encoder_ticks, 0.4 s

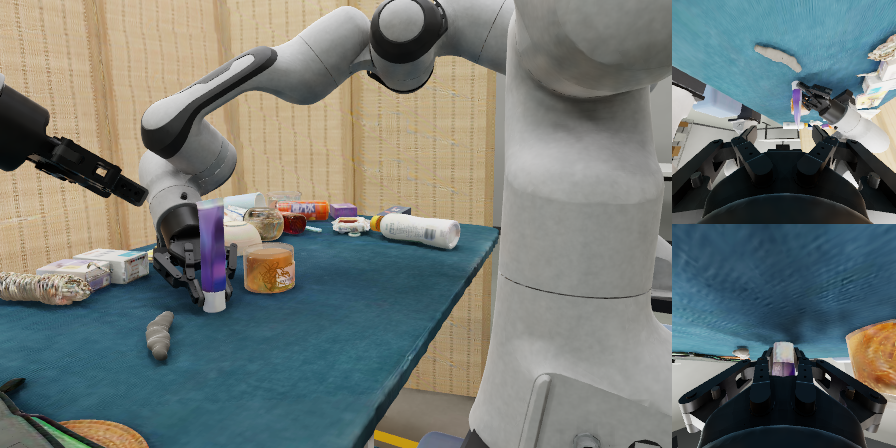R joints 12 67 17 -65 27 91 -2, 488 143 25, -74 40 -53, -47 -88 -1, 32. L joints 15 22 10 -113 -41 89 -76, 475 293 193, -23 -79 -56, 96 -27 0, 85. Camera -22 675 270, 48 -86 -20, -87 -49 0
2186,2813,2247,1312,2353,3082,2020,32,2224,2298,2160,764,1576,3058,1186,85

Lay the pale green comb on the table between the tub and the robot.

2183,2816,2242,1352,2348,3048,2033,58,2224,2298,2160,764,1576,3058,1186,85
